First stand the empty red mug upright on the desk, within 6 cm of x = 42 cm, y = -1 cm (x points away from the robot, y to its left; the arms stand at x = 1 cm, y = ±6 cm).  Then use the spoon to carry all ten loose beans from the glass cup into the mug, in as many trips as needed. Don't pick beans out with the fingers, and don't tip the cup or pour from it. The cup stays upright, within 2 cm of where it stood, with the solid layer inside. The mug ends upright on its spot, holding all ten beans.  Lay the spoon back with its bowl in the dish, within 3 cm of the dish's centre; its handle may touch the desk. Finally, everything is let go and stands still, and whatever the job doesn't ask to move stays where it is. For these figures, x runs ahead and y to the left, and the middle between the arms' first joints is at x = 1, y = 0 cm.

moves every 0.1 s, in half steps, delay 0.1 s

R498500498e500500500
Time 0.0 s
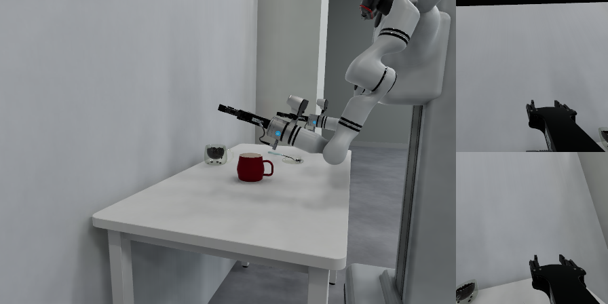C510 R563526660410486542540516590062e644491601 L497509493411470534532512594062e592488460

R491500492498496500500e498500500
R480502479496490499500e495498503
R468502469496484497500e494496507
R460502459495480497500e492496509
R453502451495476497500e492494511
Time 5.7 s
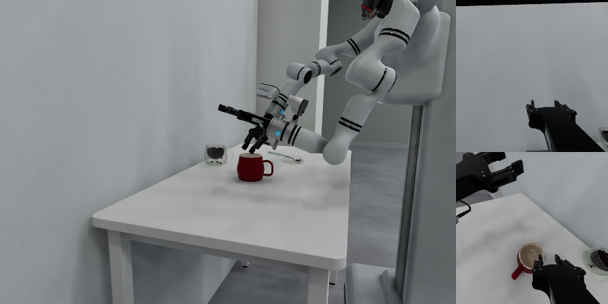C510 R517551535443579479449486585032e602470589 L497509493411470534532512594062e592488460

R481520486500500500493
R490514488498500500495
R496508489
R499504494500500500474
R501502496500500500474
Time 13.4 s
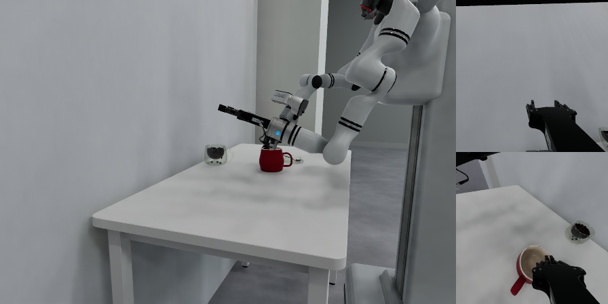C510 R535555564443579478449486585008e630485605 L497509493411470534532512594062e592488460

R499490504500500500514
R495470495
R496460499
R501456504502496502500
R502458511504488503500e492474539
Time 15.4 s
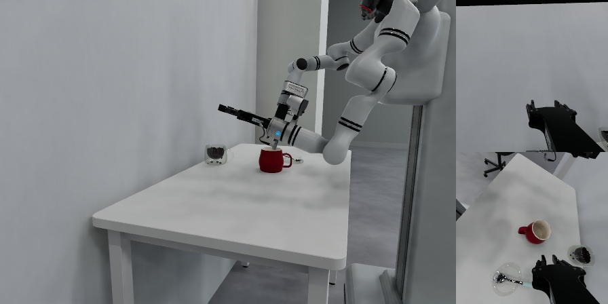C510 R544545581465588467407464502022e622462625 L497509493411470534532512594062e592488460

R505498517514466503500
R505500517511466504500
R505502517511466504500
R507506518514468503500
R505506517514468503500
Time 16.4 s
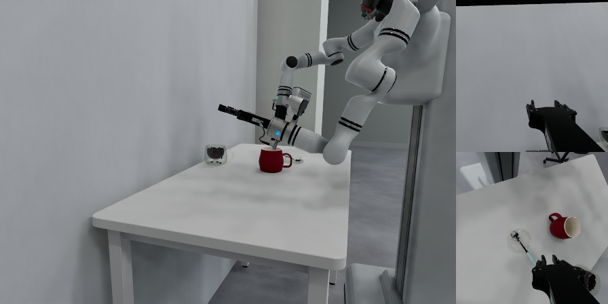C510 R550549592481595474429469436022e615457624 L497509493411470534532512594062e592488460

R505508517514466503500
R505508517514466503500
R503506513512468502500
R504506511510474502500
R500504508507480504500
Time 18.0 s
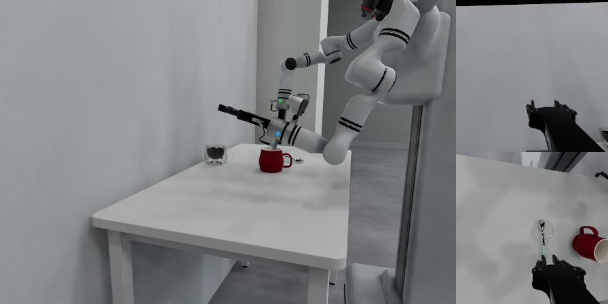C510 R554553600488598486468483407022e613457622 L497509493411470534532512594062e592488460

hold
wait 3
Re508528491
Re515554479
R511510496e515564468
R511510496e510548471
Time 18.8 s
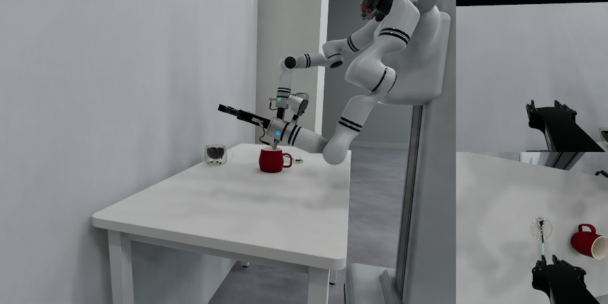C510 R551551600485598486469482407022e615461620 L497509493411470534532512594062e592488460

R521514498501500494500
R524512503500500492500
R514506503
R508504502
R506502499
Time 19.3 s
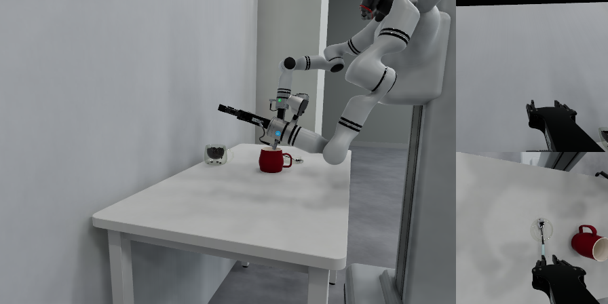C510 R554553600488598486468483407022e615465618 L497509493411470534532512594062e592488460

hold
hold
hold
hold
hold
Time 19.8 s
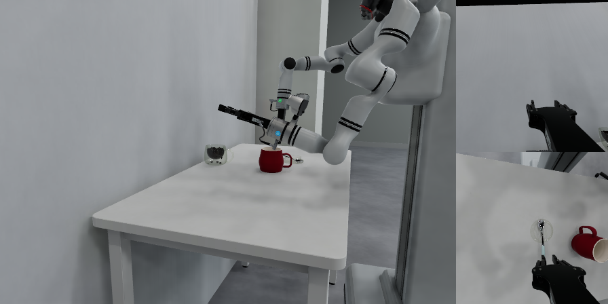C510 R554553600488598486469483407022e616467617 L497509493411470534532512594062e592488460

R500512502
R498522502502500502500
R498532498
R501538496
R500530498
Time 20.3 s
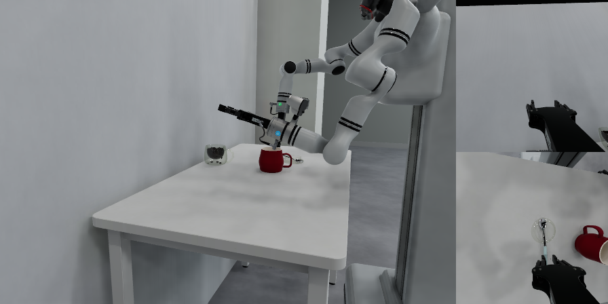C510 R554558600487598486469483407022e616468616 L497509493411470534532512594062e592488460

R499524496
R498520498
R499518496500498500500
R496514497
R496512497
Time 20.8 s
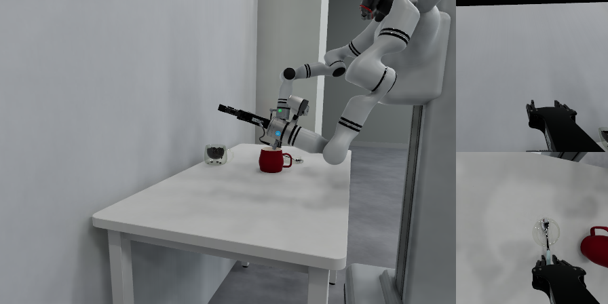C510 R554564600488598486469483407022e615470613 L497509493411470534532512594062e592488460

R495512497
R497512495
R497508495
R496504497
hold
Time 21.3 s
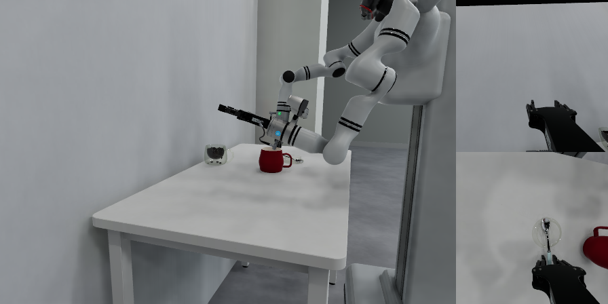C510 R553566599488598486469483407022e614471612 L497509493411470534532512594062e592488460

hold
hold
hold
R500500500500498500477
R500500500500498500477
R496500501500500500488
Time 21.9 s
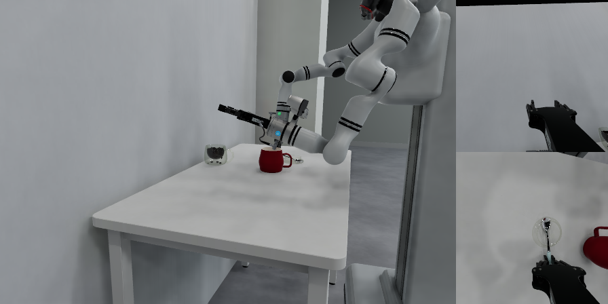C510 R553566599488598486470483406011e614470611 L497509493411470534532512594062e592488460

R494498501500500500490
R487494501500500500490
R483492505500500502490
R479484504
R478478506
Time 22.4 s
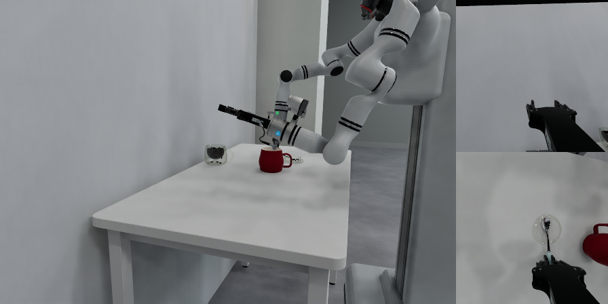C510 R550565600487598486470483406011e612469611 L497509493411470534532512594062e592488460

R483472513500504500490
R487470516500508500490
R497474522500516500490
R501478525500524500490
R511492533500528500490
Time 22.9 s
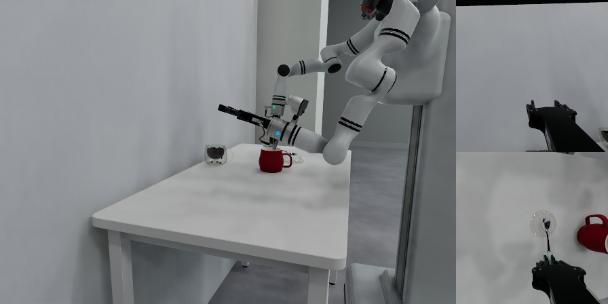C510 R548559604486598487458483411011e611467613 L497509493411470534532512594062e592488460

R515498536500532500490
R519500535500534500490
R520500533500534500490
R522500531500534500490
R522498529500532500490
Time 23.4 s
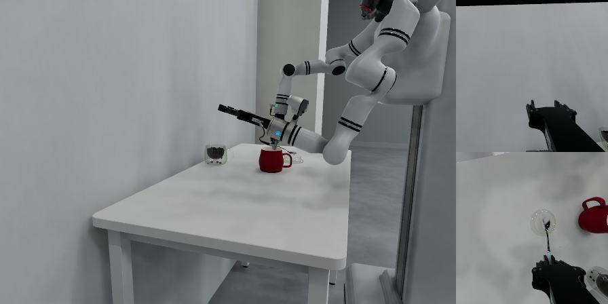C510 R552558611482598492432482429011e618469617 L497509493411470534532512594062e592488460

R525498528500532500490
R527500528500534498490
R528500524500534498490
R528498522502534500490
R531500519502532500490
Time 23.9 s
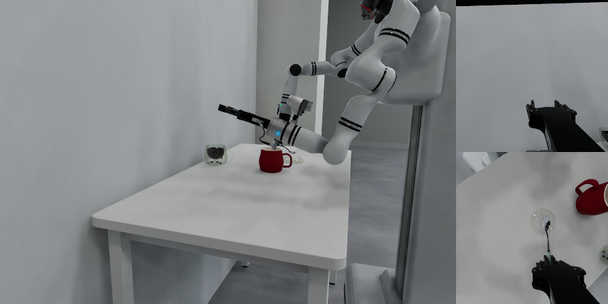C510 R557558616481598497415482451011e624471620 L497509493411470534532512594062e592488460

R533502519500532500490
R531500517500534500490
R534500515500534498490
R533502509498532500490
R534502505498532500490
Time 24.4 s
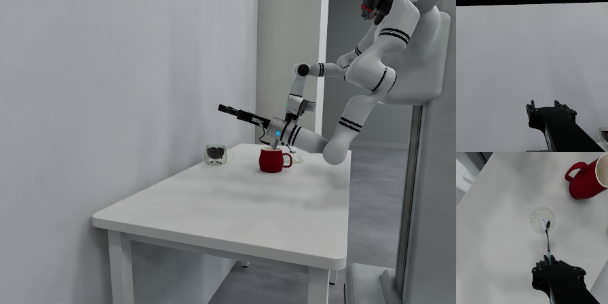C510 R565558619481598504403482484011e633475621 L497509493411470534532512594062e592488460

R536502503498534500490
R533502501500532500490
R535504497500532498490
R534502495498534500490
R532502492498534500490
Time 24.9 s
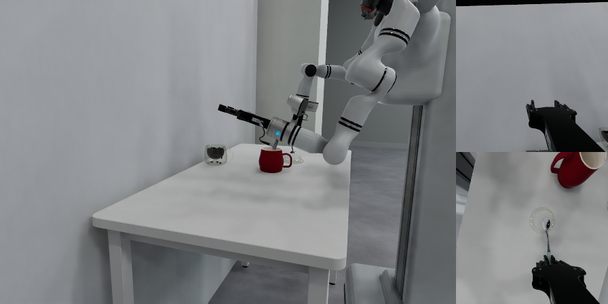C510 R573558619483598508402482512011e638479619 L497509493411470534532512594062e592488460

R533502490498532500490
R531502486498532500490
R531502486498534500490
R528504483498532500490
R526504481500532500490
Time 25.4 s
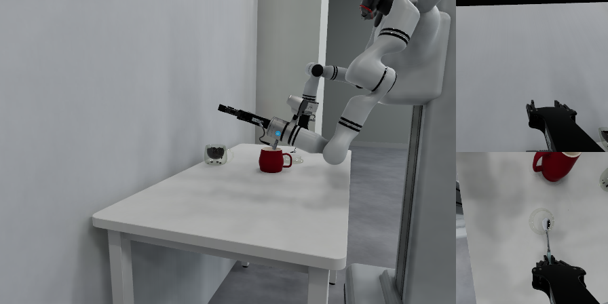C510 R581558616486598512413482546011e643484614 L497509493411470534532512594062e592488460

R519506479500526498490
R513512478501520496490
R504516482505512497490
R497518483505506495490
R493518486
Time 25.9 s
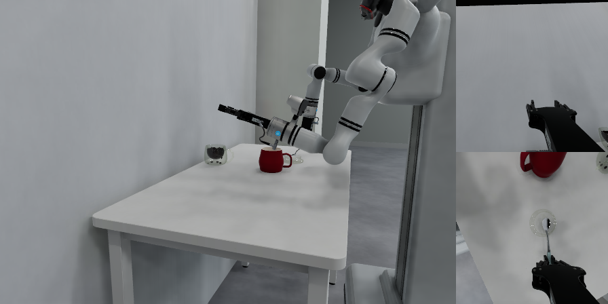C510 R583562612491598517422482560011e642487608 L497509493411470534532512594062e592488460

R490518490502498498490
R494516491
R494514491
R493510492498500502490e496496507
R493506492e498494512
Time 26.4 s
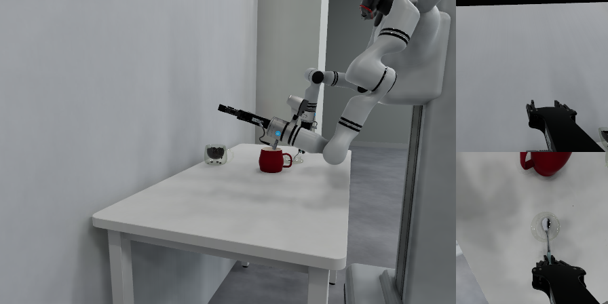C510 R581565609491598517422482560011e639488606 L497509493411470534532512594062e592488460

hold
R498500502500500502490
R500500500498500502516
R502500500500500500516
R499500504500500500512
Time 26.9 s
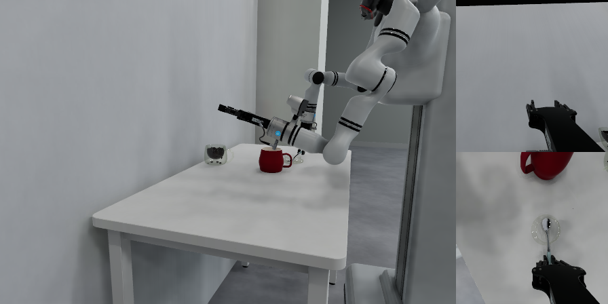C510 R581566608490598516422482560018e639487607 L497509493411470534532512594062e592488460

hold
hold
hold
hold
R504500503500500502500
R505500503497498505500
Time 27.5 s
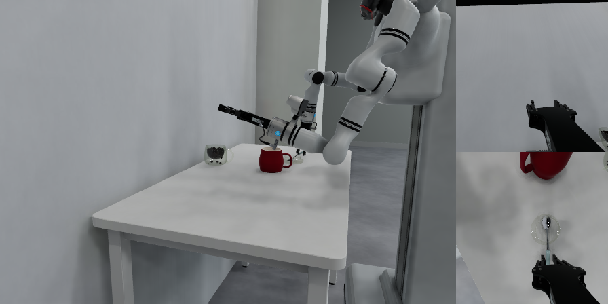C510 R581566609489598516422482560025e642487608 L497509493411470534532512594062e592488460

R507502504494496511500
R509504504490494516500
R510506502488494520500
R509506504487494522500
R506506501485492523500
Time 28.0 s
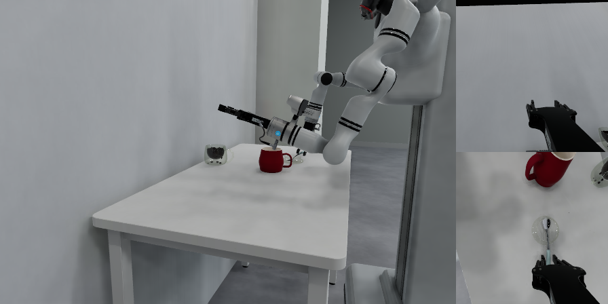C510 R581566608473596506421474556025e655487610 L497509493411470534532512594062e592488460

R506506501485494523500
R505504503485494521500
R504504501485494521500
R504506503487494524500
R506506501485494523500
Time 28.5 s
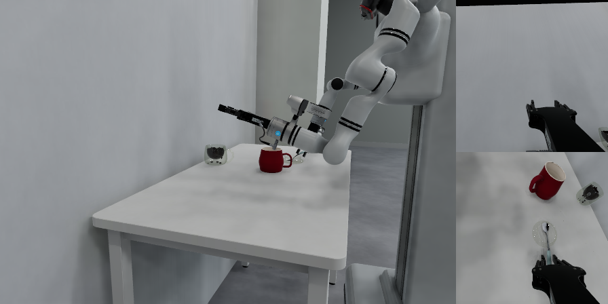C510 R580567608452587490423463552025e670483611 L497509493411470534532512594062e592488460

R506506501485496523500
R504502503485496523500
R502504500483496521500
R500502502483496521500
R496500497481496523500
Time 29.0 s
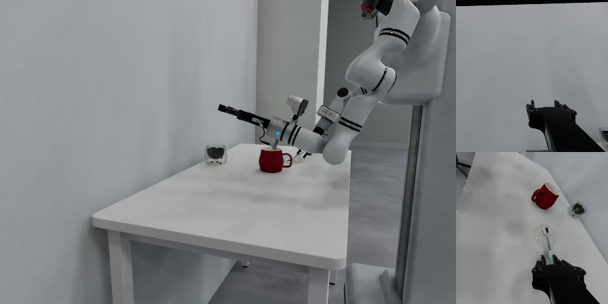C510 R580568608436573476427453549025e675481612 L497509493411470534532512594062e592488460

R497500487479496524500
R493496482481496521500
R490494481482496517500
R489492485489496514500
R491490486492496511500
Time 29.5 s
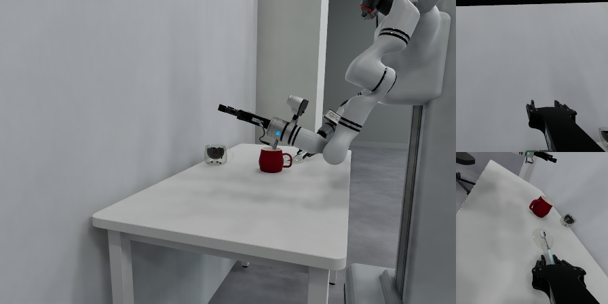C510 R580567607426558465433447552025e671485608 L497509493411470534532512594062e592488460

R494492489495498505500
R497498495
R499498496
R500500498
hold
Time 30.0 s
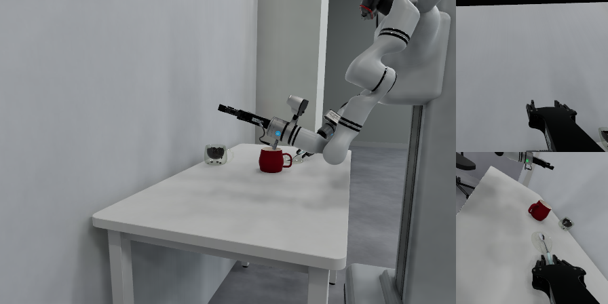C510 R579566606425555463434447553025e669486608 L497509493411470534532512594062e592488460

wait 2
R498500500
R497500504500500498500
R497500505
R499500506504500499500
R499502504502500498474
R502502502500500498474
R502500500500498500487
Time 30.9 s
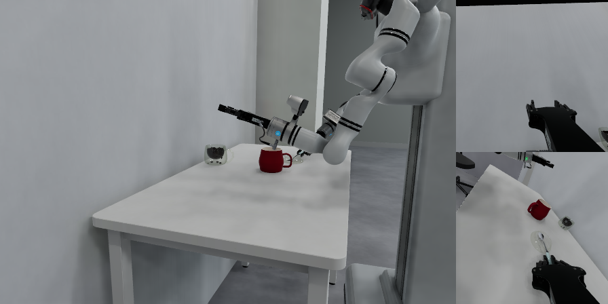C510 R579566607426557464434448553010e669486608 L497509493411470534532512594062e592488460

R500500500502498500490
R500500502500500500490
R500500502500500500490
R504498503
R505496505
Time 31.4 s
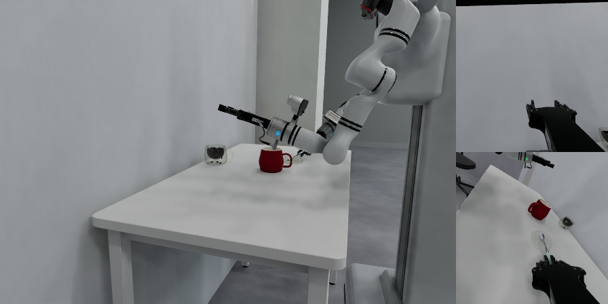C510 R579566607426557463433447553010e669485609 L497509493411470534532512594062e592488460

R506494509
R509492514
R511486517
R513482517
R499466514
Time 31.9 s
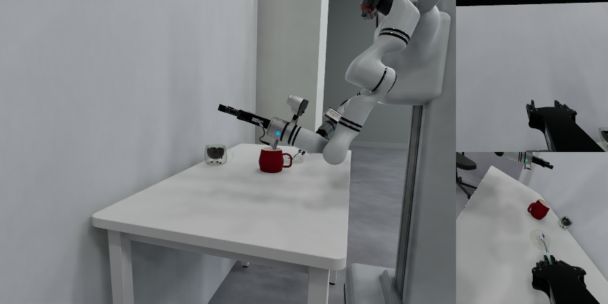C510 R581564610426557463433447552010e671484610 L497509493411470534532512594062e592488460

R488456510
R467446503504500499490
R451440498507500497490
R432434494509500498490
R422438492509500496490
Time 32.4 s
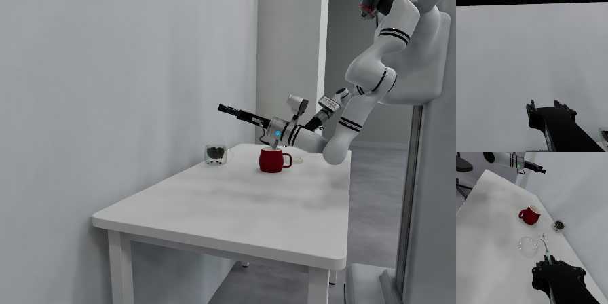C510 R571550610427559465433449554010e672479615 L497509493411470534532512594062e592488460

R422446490511500498490
R432458492511500498490
R438468491511498496490e455474542
R433470490513498495490e442472541
R428472491515500495490
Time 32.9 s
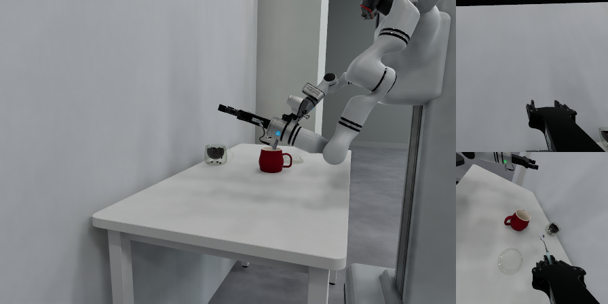C510 R554540607430566471431450553010e663474624 L497509493411470534532512594062e592488460

R425474486515500495490
R453484490511498498490
R453484488511498498490
R444492486510504492490
R425482478514500493490
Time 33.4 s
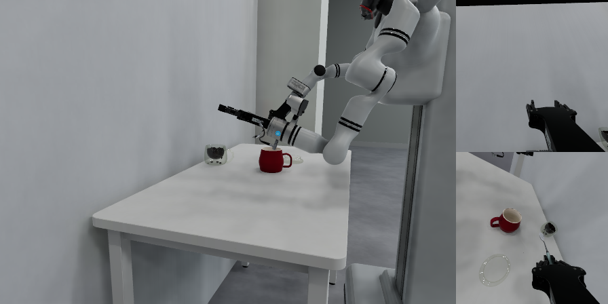C510 R539536605433572480430449550010e647471627 L497509493411470534532512594062e592488460

R452488484509498496490
R450490483509498496490
R441498488510504490490
R425486476511502494490
R428490475509500494490
